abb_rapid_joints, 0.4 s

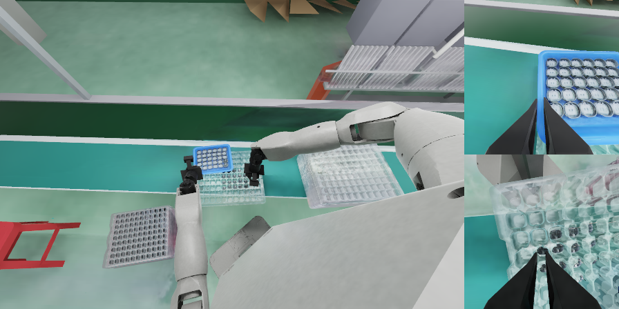R joints -30 -56 79 91 23 12 55, 339 -244 34, -24 24 -94, 70 71 1, 14. L joints 5 5 -28 -74 3 25 6, 585 -33 62, 65 -40 -64, -52 -86 1, 11. Torso joints -158. Base. Head -38 63. Camera 185 10 900, 35 -27 -90, -62 -78 -1
T_ROB_R: MoveAbsJ [-29.9,-55.8,78.7,91.2,22.9,11.9,54.6], vmax, fine, tool0;
T_ROB_R: g_MoveTo 14.0;
T_ROB_L: MoveAbsJ [4.7,5.2,-28.0,-73.9,3.4,25.4,5.8], vmax, fine, tool0;
T_ROB_L: g_MoveTo 10.7;
Set_torso [-158.0];
Set_base [0.0,0.0,0.0];
Set_head [-37.8,63.2];

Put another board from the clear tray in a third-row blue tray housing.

T_ROB_R: MoveAbsJ [-29.7,-55.3,78.9,90.9,23.2,11.8,54.4], vmax, fine, tool0;
T_ROB_R: g_MoveTo 15.0;
T_ROB_L: MoveAbsJ [4.6,5.3,-27.9,-74.3,3.5,25.8,5.9], vmax, fine, tool0;
T_ROB_L: g_MoveTo 3.5;
